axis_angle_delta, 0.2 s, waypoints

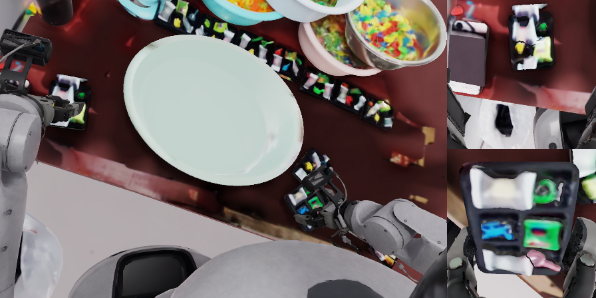R 203 -316 69, 26 15 -95, 47 -88 -1, 93. L 434 293 169, 57 -12 -81, -19 -98 1, 121. Camera 145 198 858, 25 -34 -91, -9 -94 33

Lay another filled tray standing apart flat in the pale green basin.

right position: 4.2 -1.0 4.6; rotation: -0.05 -0.20 -0.98 4.6; gripper: 7.8
left position: 1.0 -0.6 -1.1; rotation: 0.27 0.93 0.24 3.6
